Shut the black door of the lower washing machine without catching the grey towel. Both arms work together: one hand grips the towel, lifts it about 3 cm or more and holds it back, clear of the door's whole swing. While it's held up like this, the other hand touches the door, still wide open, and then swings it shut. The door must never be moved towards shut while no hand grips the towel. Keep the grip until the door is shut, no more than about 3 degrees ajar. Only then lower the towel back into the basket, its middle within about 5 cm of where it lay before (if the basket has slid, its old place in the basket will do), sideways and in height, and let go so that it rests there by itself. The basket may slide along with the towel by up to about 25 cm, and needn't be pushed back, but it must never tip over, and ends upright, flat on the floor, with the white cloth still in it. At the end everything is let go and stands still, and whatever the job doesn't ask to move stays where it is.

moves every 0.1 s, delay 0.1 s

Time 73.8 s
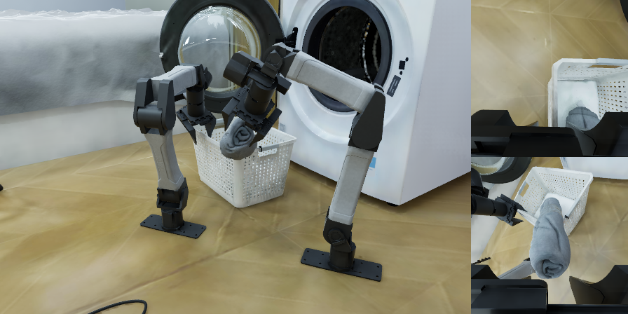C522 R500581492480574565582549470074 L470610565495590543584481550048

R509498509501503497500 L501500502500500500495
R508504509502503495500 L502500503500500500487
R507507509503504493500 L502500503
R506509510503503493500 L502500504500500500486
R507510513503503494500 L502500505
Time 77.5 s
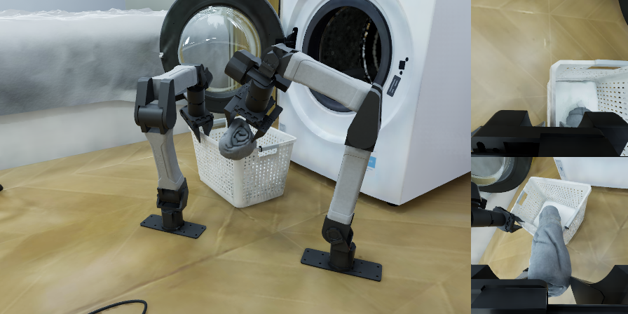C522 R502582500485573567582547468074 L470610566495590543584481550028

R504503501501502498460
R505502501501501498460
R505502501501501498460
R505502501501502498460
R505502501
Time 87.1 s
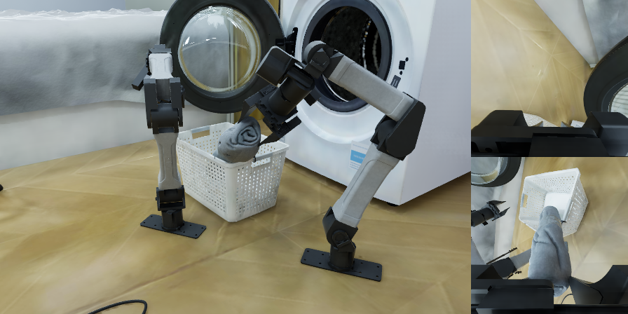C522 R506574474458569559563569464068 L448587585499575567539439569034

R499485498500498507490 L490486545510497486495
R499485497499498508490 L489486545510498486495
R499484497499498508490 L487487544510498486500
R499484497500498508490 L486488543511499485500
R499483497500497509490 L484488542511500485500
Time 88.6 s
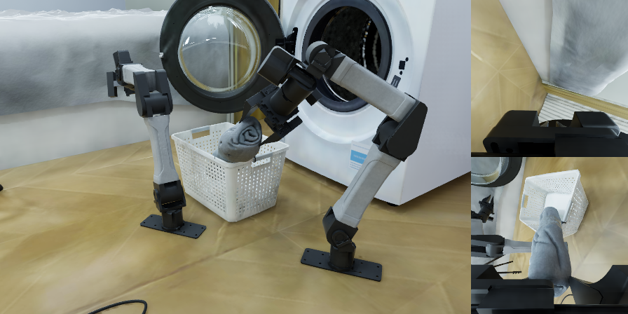C522 R507574474458569559563569465068 L419575631517535592491407537013

R497482498499498509490 L495494523513515489500
R498482498500498509490 L499494521514518489500
R497482497500498509490 L501495521516522490495
R497482497499497509490 L502502519515524490495
R497482497499497509490 L507510512512527492491
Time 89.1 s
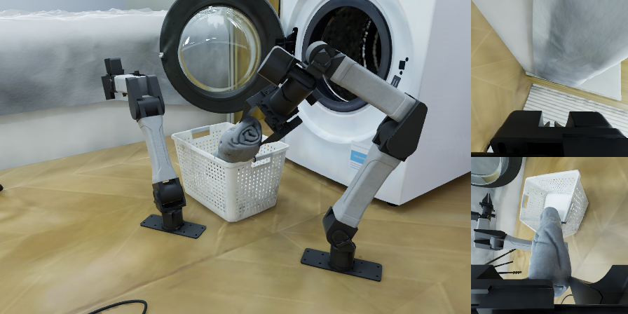C522 R507574475458568559563569465068 L414572641535514593482404521005

R497482497500497509490 L512513507511529494500
R497482496500497509490 L515516500509527497500
R497482496499497509490 L515517496507524498500
R497482496499497509490 L514517494505521500500
R497482496500497509490 L512516495504518501500
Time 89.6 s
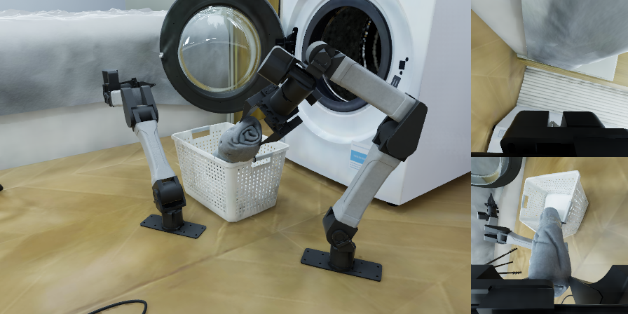C522 R507574475458569559563569465068 L416576645559499581479403514000

R497482496500497509490 L510514497502513501500
R497482496499497509490 L509516497501511500500
R497482496499497509490 L509518498500511500500
R497482496499497509490 L508522500499511500500
R497482496499497509490 L508524501498511500500
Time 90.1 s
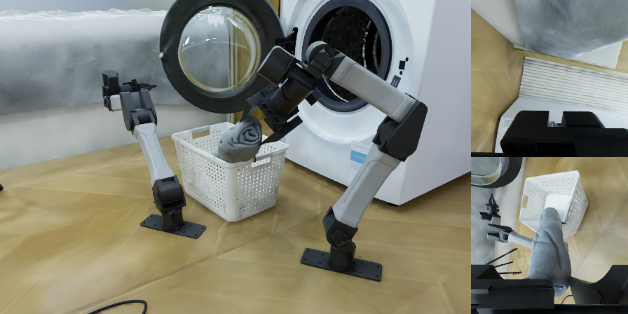C522 R507574475458569559563569465068 L418577643569495573482402511000

R497482496499497509490 L507522501498509500500
R497482495499497509490 L506519501498507500500
R497482495499497509490 L506516501498505500500
R497482495499497509490 L505514502498504500500
R497482495499497509490 L505514503498504500500
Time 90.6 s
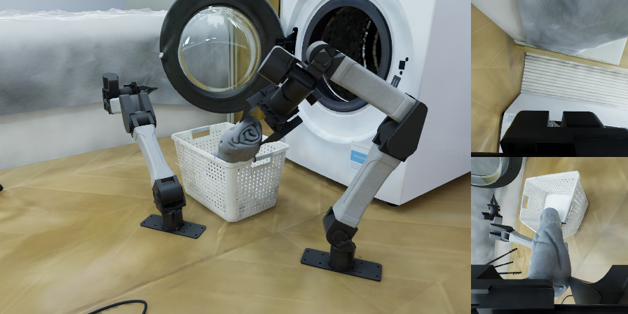C522 R507573475458568559563569465068 L418579642572495570483402511000

R496483496499497509490 L505515503498504500500
R496483496499497509490 L505514503498504500500
R496483495499497509490 L504515503497504500500
R496483495499497509490 L504515503497503500500
R496483495499497509490 L504516503497503499500
R496483495499497509490 L504517504496503499500
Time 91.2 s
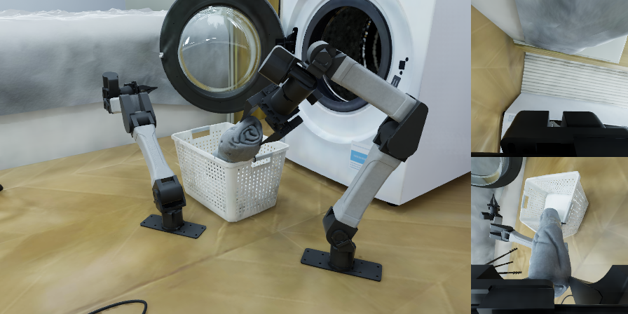C522 R507573475458568559563570465068 L418578642572495569483402511000

R496483495499497509490 L505517503496504499500
R495483495499498509490 L505517503496504499500
R495484496499498509490 L504517503496504499500
R494486497500498507490 L504517504496503499500
R494487498500499507490 L504517504496503499500
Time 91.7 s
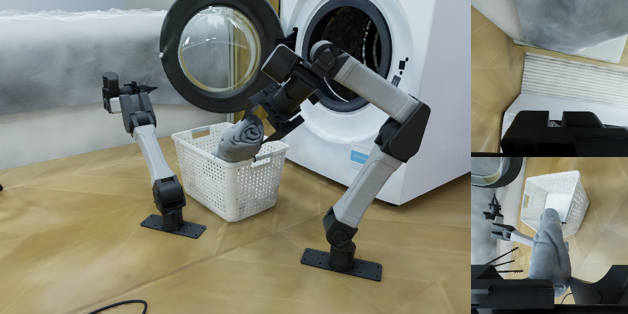C522 R508572474456568559561571465068 L418578642572495569483402510000

R494487498500499506490 L504517504496503499500
R494487499500499506490 L505517503496504499500
R494487499500499507490 L505517503496504499500
R494487499500499507490 L503517503496503499500
R493487498500499507490 L502516504496502498500
R493488498500499506490 L502516504496502498500
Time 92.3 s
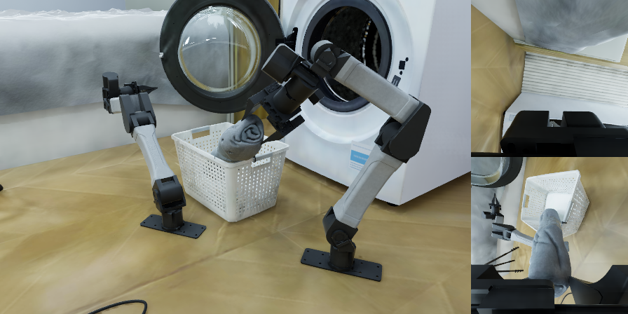C522 R508572474456568559561571465067 L418578642573496569484402510000

R493488498500499506490 L502516504496502498500
R493488499500499506490 L502516504496502498500
R493488499500499506490 L502516504496502498500
R493488499500499506490 L502516504496502498500
R493488498500499506490 L502516504496502498500
R493488498500499506490 L502516504496502498500
R493488499500499506490 L502515504497502498500
R493488499500499506490 L502511503497502499500
R493488499500499506490 L503505501
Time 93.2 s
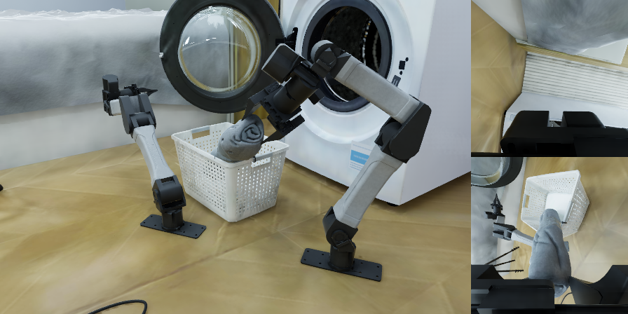C522 R508572474455568559561571465067 L418582643573496569483402513000

R493488498500499506490 L504500500
R493488498500499506490 L504498500
R493489499500499506490 L504498500
R494491499500499505490 L504498500
R494491499500499505490 L504498500
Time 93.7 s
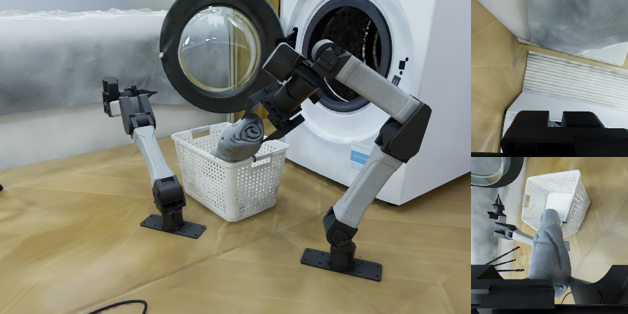C522 R508572474455567559561571465067 L418583643573497568482403514000

R493491499500499505490 L504498500
R494491499500499505490 L504497500
R494491499500499505490 L504498500
R493491499500499505490 L504497500
R493491499500499505490 L503497500
R494491499500499505490 L503497500
R494491499500499505490 L503497500
R493489499500499506490 L503497500
R493488499501500506490 L503497500
R493486499501500507490 L503497500
R493485501501501507490 L502497499
R493484501501501507490 L502496499
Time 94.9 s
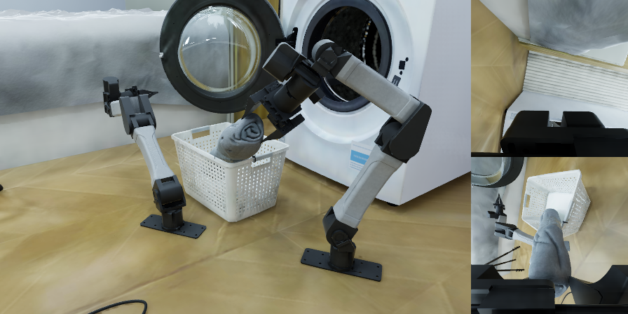C522 R508571474454567559561572465067 L419583643574497568482403515000

R494483502502501507490 L500496499
R493484502502501507490 L500496499
R493485502502502507490 L500496499
R493487502502502506490 L500496499
R493488502502502506490 L500496499
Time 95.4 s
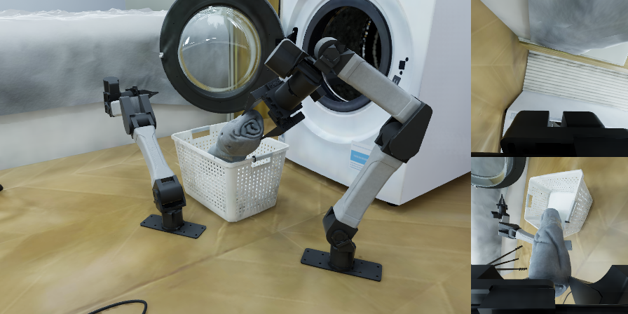C522 R508569474453566559559573466067 L419583643574497568482403515000

R493489503502502506490 L500496499
R494489503502502505490 L500496499
R494489503502502505490 L500497499
R494489503502502506490 L500497499
R494490503502502505490
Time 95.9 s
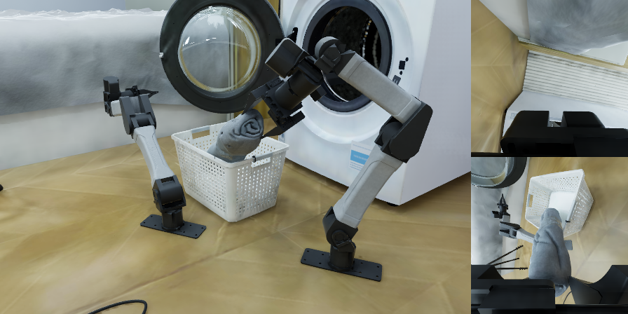C522 R508568474452565559559574466067 L419583643574497567483403515000

R494490503502502505490 L500498499
R494490503502502505490
R494490503502502505490 L500498499
R493490503502502505490
R494490503502502505490 L500498499
R494491503501502505490 L500498499
R494493503501502504490
R494493503501502504490
R494494503501502504490
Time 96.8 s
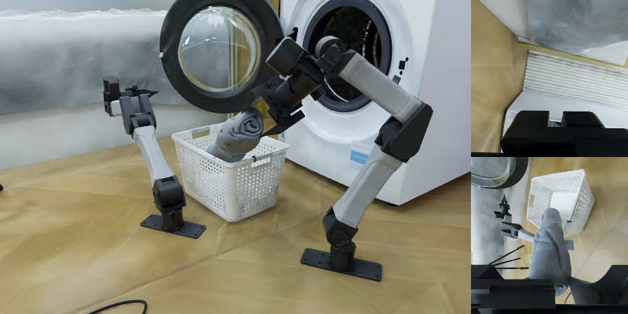C522 R507567474451564559557575466067 L419583643574497567483403515000

R495494503501502504490
R495494503501502504490
R495494503501502503490
R495494503501502503490
R495494503501502503490
R495495503501502503490
R495496503501502503490
R495496503501502502490
R495497503
R496497502
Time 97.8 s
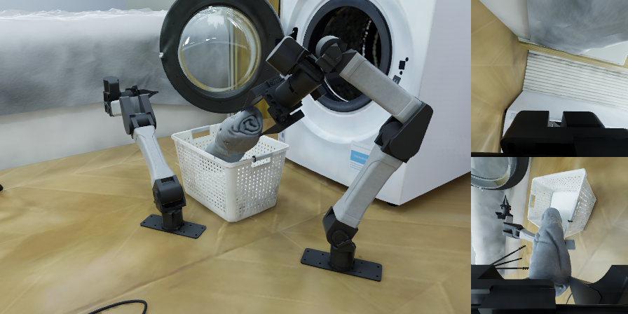C522 R507567474451564559556575466066 L419583643574497567483403515000

R496497502
R496497502
R497498503
R497499502
R497499502
R497499502
R497499502
R497499503
R497499503
R498499502
R498499502
R498499502
R498499502
R498499502
R499499502
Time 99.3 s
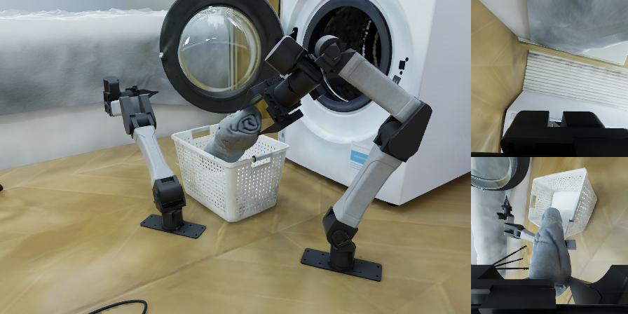C522 R506566474451563560555576466066 L419583643574497567483403515000

hold
hold
hold
hold
hold
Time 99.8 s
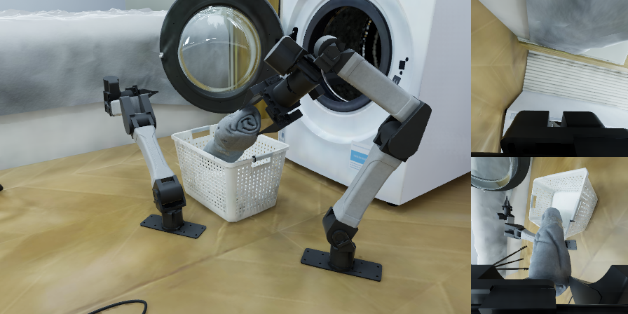C522 R506566475451563560555576466066 L419583643574497567483403514000

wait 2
L507500506
L514498511501500499500
L525496520
L534494528501500498500
L539492535
L537497539500499497500
L519511534497497495500
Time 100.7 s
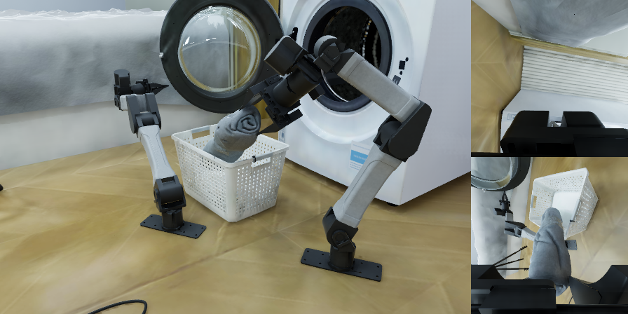C522 R506566475451562561555576466066 L432575647577494564486401509000

L510524532493496494500
L508528531491496493500
L512515525493496494500
L518503518496497496500
L514500499495500497500
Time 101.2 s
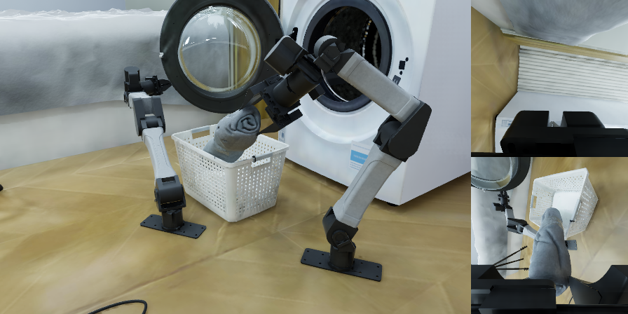C522 R506566475451562561555576466066 L440574653576493564484402508000

L506497482493503498500
L499494475494503499500
L497491466497505501500
L496493458498507501500
L497495453498508501500
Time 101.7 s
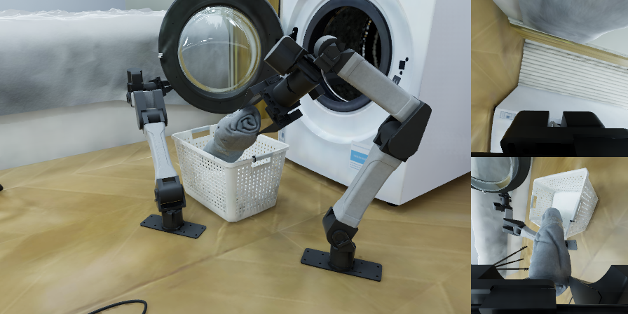C522 R506566475451562561555576466066 L442576647578497562481404519000

L498494451499506502500
L498495451500505501500
L499496453500503501500
L500497454501502501500
L501498455501500501500
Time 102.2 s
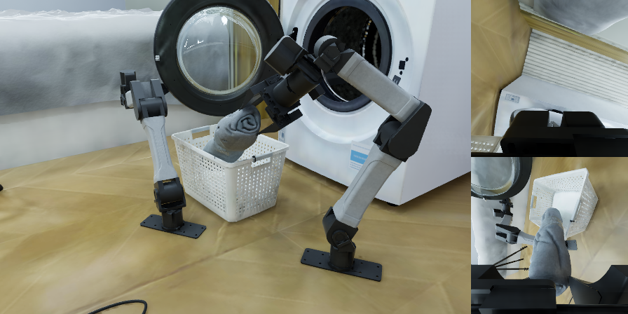C522 R506566475451562561555576466066 L441575628581499559480406526000

L501500456501499501500
L502500456501497501500
L503500456502496502500
L503501457502495502500
L505501458503494502500
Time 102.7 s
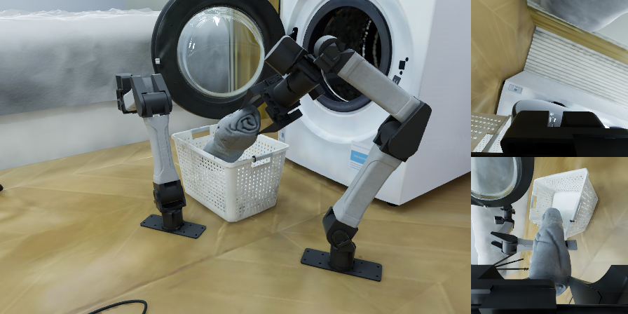C522 R506566475451562561555576466066 L443575609578500562478407528000

L505503460503493501500
L506504462503492501500
L507503464503492501500
L507502465503493502500
L508501466503493502500
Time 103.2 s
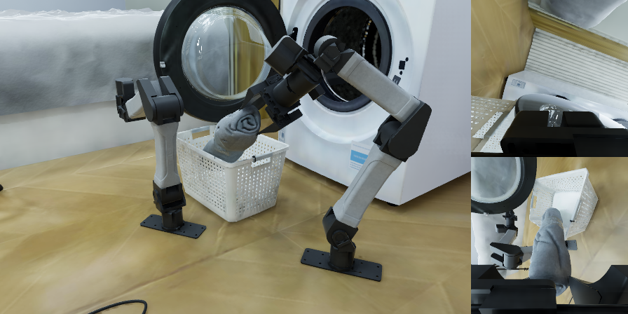C522 R506566475451562561555576466066 L447576589574500568478405523000

L510501467504494503500
L513501468505495503500
L515501468506496504500
L515506469505498504500
L514510470504499504500
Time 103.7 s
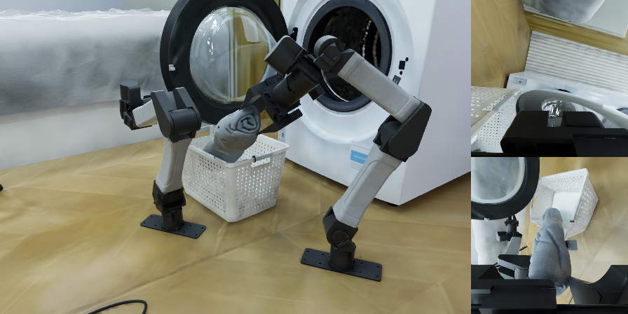C522 R506566475451562561555576466066 L455575571568498573483402512000

L506518495500503501500
L499523519496507498500
L494519526495506497500
L507512528498511499500
L520499525504516504500
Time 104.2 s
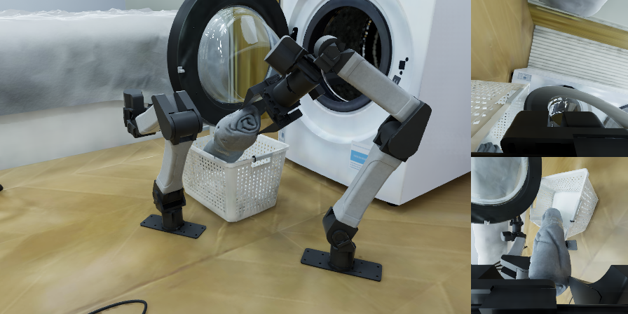C522 R506566475451562561555576466066 L458583572573499568482403519000

L533492524508520506500
L536492523508520506500
L525497517506514504500
L525495510506512503500
L529494505505513502500
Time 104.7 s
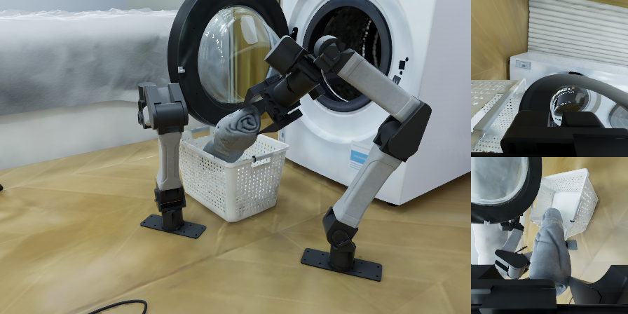C522 R506566475451562561555576466066 L471580576587499549492401513000

L529492504506512502500
L533489502508513503500
L535488498509514502500
L535488498508514502500
L536488497507513501500
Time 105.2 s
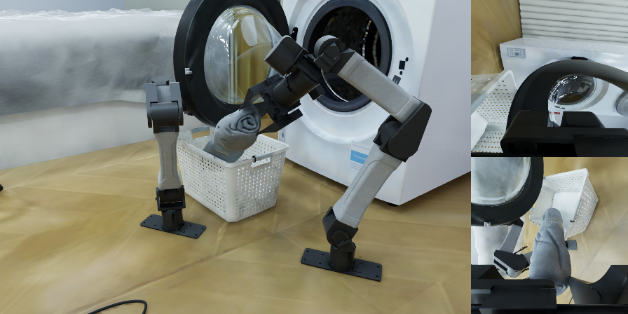C522 R506566475451562561555577466066 L486576572595498530496400506000

L537486498507512501500
L537487500507511500500
L540486501506509499500
L541487503504507498500
L542485505504505498500
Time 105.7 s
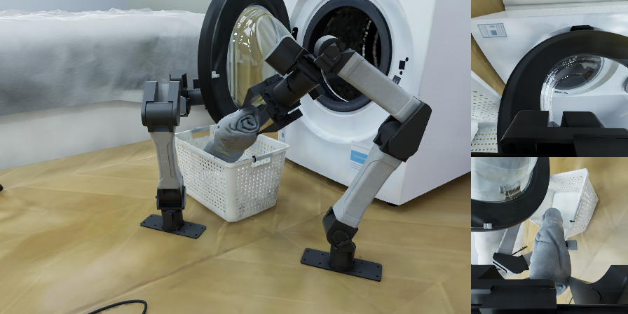C522 R506566475451562561555577466066 L501572565599497510497400495000

L546483505503503497500
L548481506503501496500
L549481507502499496500
L550480510501496496500
L551479512500494495500
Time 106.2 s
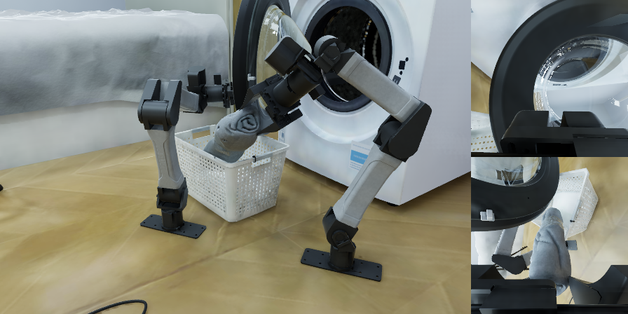C522 R506566475451562561555577466066 L515568560600495499495401490000

L550482512499493496500
L550488515496492497500
L550494518494490498500
L551497520494489499500
L553498522494487499500
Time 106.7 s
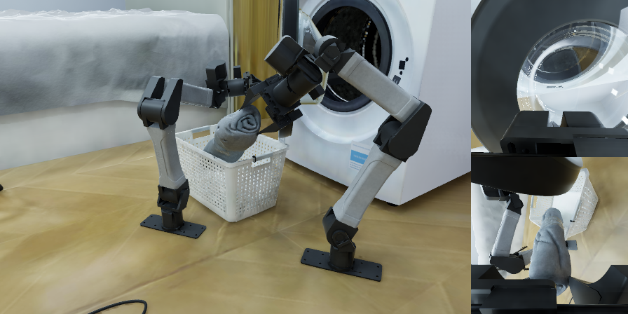C522 R506566475451562561555577466066 L533561556599490499490401487000

L553498524494485500500
L553499525494484500500
L553502528494481501500
L554506531494480502500
L553509532494478503500
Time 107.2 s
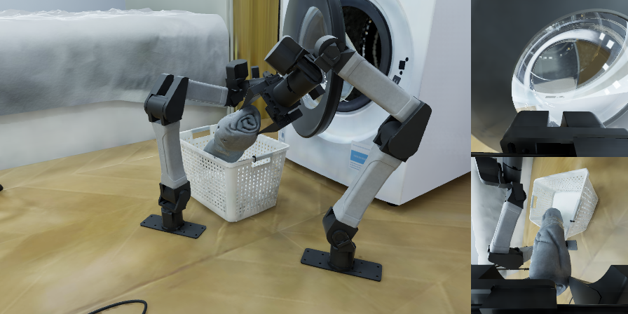C522 R506566475451562561555577466066 L551560556599489510490401490000

L550513536494477504500
L544517537494477505500
L538520537495479505500
L532522535495481506500
L523521530495485505500
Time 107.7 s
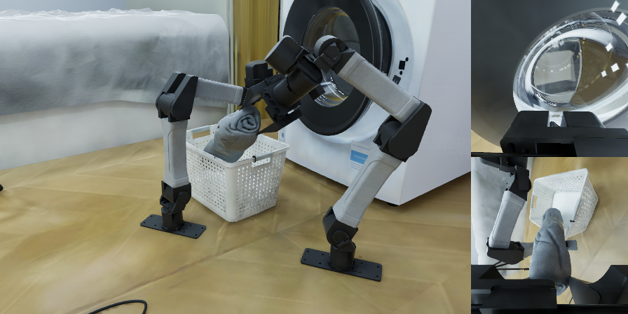C522 R506566475451562561555577466065 L567561561595490530493401491000

L521521526495487505500
L520520523496489505500
L521519521497490505500
L520520518497491505500
L518520518497492505500
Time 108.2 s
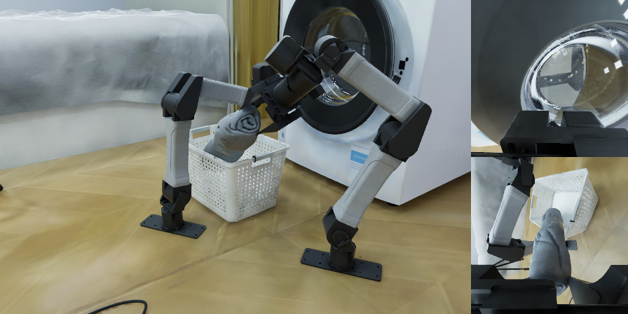C522 R506566475451562561555577466065 L571563565591493540495400492000

L518520518496494505500
L519518518496495505500
L520518519497496505500
L517518517497496504500
L514518515497496504500
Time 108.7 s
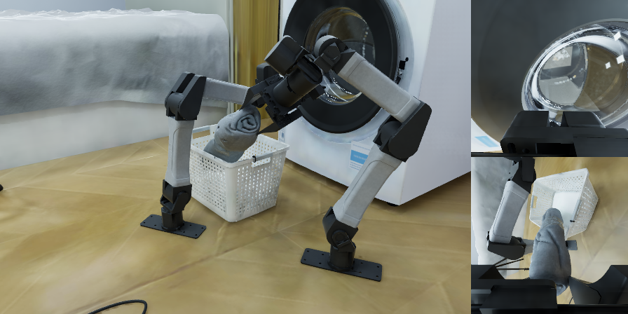C522 R506566475451562561555577466065 L573563567591493541496400492000

L512518513497496504500
L511517512497496504500
L512517512497497504500
L512517511497497504500
L512517511497497504500
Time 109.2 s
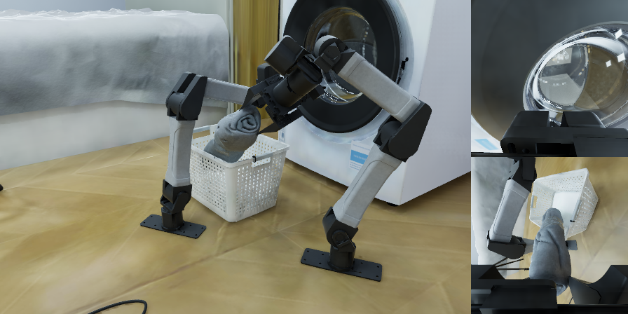C522 R506566475451562561555577466065 L574564568590494543497400493000

L512517511497497504500
L512517511497498504500
L512517510497498504500
L512516510497498504500
L512516510497498504500
L512516510497498504500
L512516510497498504500
L512516510497498504500
L510515509498498503500
L509515508498498503500
L509515508498498503500
L509515508498498503500
L509515508498498503500
L509515508498498503500
L508514508498498503500
L508514508498498503500
L508514508498498503500
L508514508498498503500
L508514508498498503500
L501513507498498503500
L493511508498498503500
R498502501501499498490 L479509507498498503500
R497504502502498496490 L466506505498498503500
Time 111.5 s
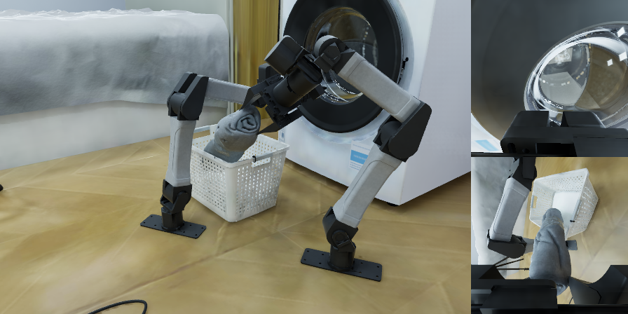C522 R506566475451562561555577466065 L574564569590495543498400493000

R497504502502498496490 L467504504498499503500
R495509503503498492490 L462494501
R493514505504497489490 L460489496
R493514505504498490490 L467496493
R493517506505498489490 L466498495
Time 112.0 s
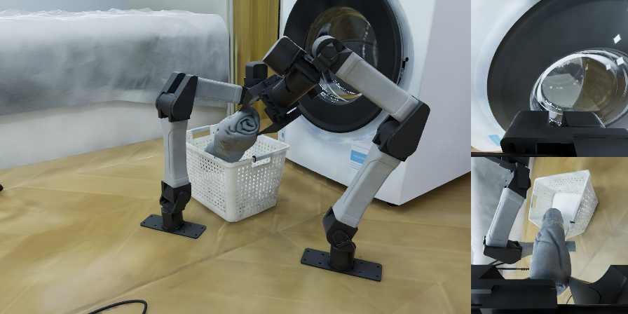C522 R505568475453564561560574469065 L560562572588496547499400494000

R494518506505498489490 L469500494498503501500
R494519507505498489490 L470504494497503502500
R493524508505499487490 L472503495498502502500
R492526509506499487490 L476501494498502502500
R492524508505499489490 L481503494498503502500
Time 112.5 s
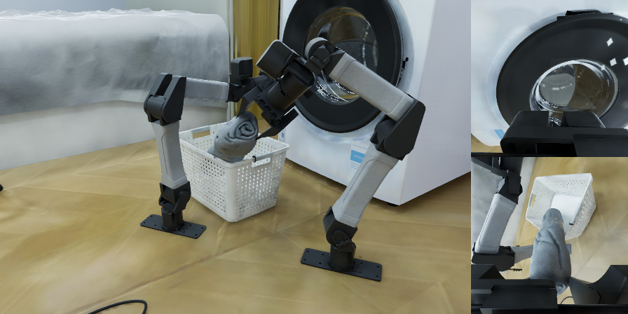C522 R504571476456566561567569473065 L550560572588496547499400493000

R493523508505499490490 L487505495497503502500
R493522507505499490490 L493508496497502502500
R493524507504499489490 L496510496497502502500
R494523506504499489490 L496509496497502501500
R493519506504499491490 L496508496498502501500
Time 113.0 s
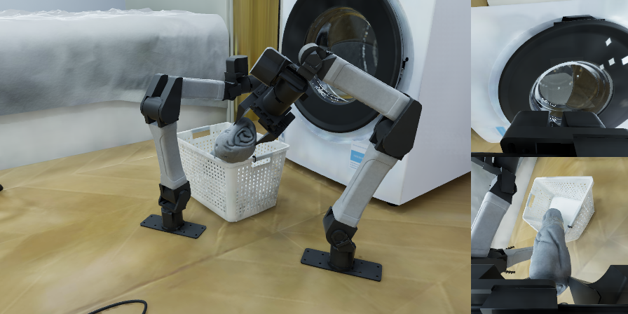C522 R504576477460567563571566476065 L547559571589496546499400493000

R493518505504499492490 L496507496
R493518506504500492490 L496505497
R493517506503500493490 L496505497
R494516505503500493490 L496505497
R495515504503500494490 L496505497
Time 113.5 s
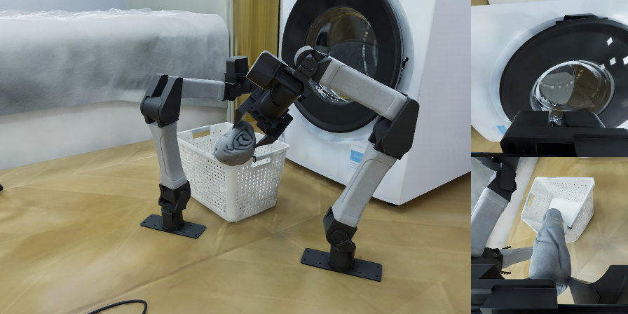C522 R503577478461567563573564478065 L547560571589497545499400494000

R495515504502500494490 L496505497
R496514505502501494490 L496505497
R496514504502500494490 L496503497
R496514503502500494490 L496500498
R496514504502500494490 L497499499
